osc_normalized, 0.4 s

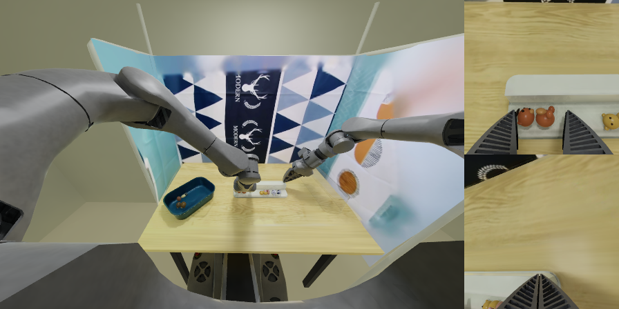R 336 -283 63, 28 39 -88, -4 -91 -41, 0. L 281 -37 40, 53 -2 -85, -2 -100 0, 65. Base. Camera -239 25 578, 86 0 -51, 0 -100 0

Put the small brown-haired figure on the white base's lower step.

[0.000, 0.000, 0.000, 0.000, 0.000, 0.000, 1.00, 0.009, 0.008, -0.001, -0.004, -0.002, 0.003, -0.34, 0.000, 0.000, 0.000]
